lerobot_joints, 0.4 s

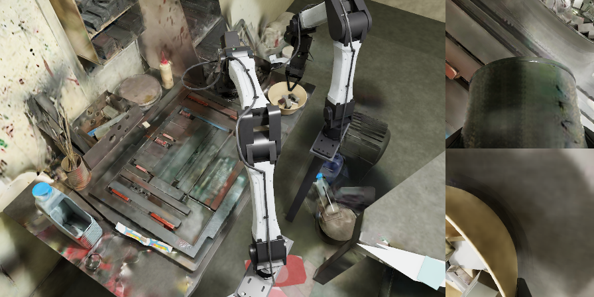R joints -40 110 65 -66 -16 -53, 214 -382 43, -8 44 -90, 15 -88 -45, 3. L joints -50 135 131 -62 0 0, 359 -160 150, 26 -30 -92, -76 -65 0, 64. Camera -1 489 939, 28 -47 -84, -86 -51 0
{"right_j1.pos": -40.5, "right_j2.pos": 110.2, "right_j3.pos": 65.0, "right_j4.pos": -65.8, "right_j5.pos": -16.2, "right_j6.pos": -53.1, "right_grip.pos": 4, "left_j1.pos": -49.6, "left_j2.pos": 135.3, "left_j3.pos": 130.9, "left_j4.pos": -62.1, "left_j5.pos": 0.1, "left_j6.pos": -0.4, "left_grip.pos": 65}

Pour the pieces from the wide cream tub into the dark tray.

{"right_j1.pos": -40.9, "right_j2.pos": 108.2, "right_j3.pos": 65.7, "right_j4.pos": -68.0, "right_j5.pos": -18.7, "right_j6.pos": -53.5, "right_grip.pos": 0, "left_j1.pos": -54.8, "left_j2.pos": 150.3, "left_j3.pos": 141.5, "left_j4.pos": -33.5, "left_j5.pos": 0.3, "left_j6.pos": -0.3, "left_grip.pos": 24}
